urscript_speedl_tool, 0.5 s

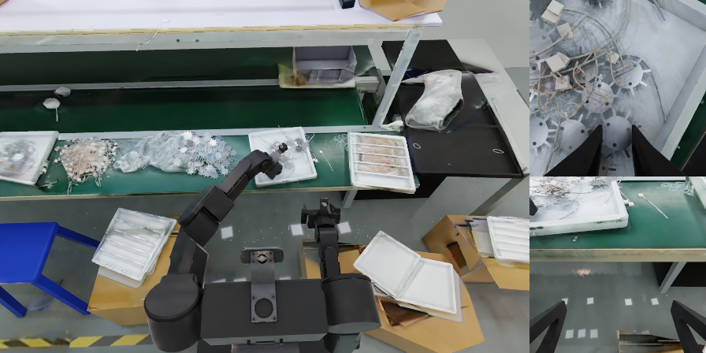R 206 1076 591, -4 40 92, 100 1 4, 99. L 49 1054 751, 43 84 34, 63 -1 -77, 26. Camera 1083, 0 83 56, 100 0 0

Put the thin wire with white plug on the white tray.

speedl(in_tool([0.098, 0.013, 0.023, 0.03, -0.21, -0.03]), a=5) # right
rq_move(165) # right
speedl(in_tool([0.011, 0.000, -0.016, 0.01, 0.00, -0.01]), a=5) # left
rq_move(150) # left
